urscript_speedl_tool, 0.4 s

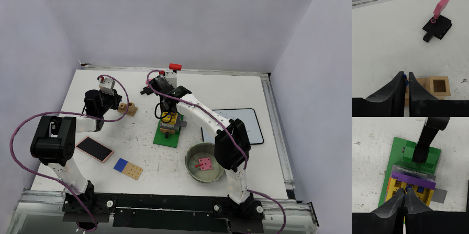R -24 780 554, -3 76 65, 100 -1 6, 0. L -274 827 646, 33 27 91, 94 0 -34, 4. Camera 935, 1 84 54, 100 -1 0

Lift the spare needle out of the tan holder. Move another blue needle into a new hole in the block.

speedl(in_tool([-0.026, -0.001, 0.029, 0.00, 0.01, 0.00]), a=5) # right
rq_move(255) # right
speedl(in_tool([0.000, 0.000, 0.000, 0.00, 0.00, 0.00]), a=5) # left
rq_move(255) # left
